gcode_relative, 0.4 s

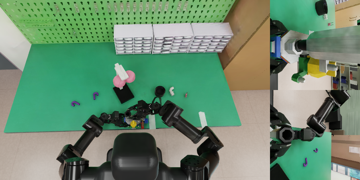R 378 38 192, -2 88 -48, 100 3 1, 44. L 377 34 25, 2 -91 -41, -100 -2 -1, 56. Camera 28 -7 1248, 45 0 -89, 0 -100 0

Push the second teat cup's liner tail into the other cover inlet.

T1 G91 G1 X-0.4 Y1.0 Z8.7 A-0.6 B-0.3 C-0.4 S31.2
T2 G91 G1 X0.0 Y0.0 Z0.0 A0.0 B0.0 C0.0 S42.7
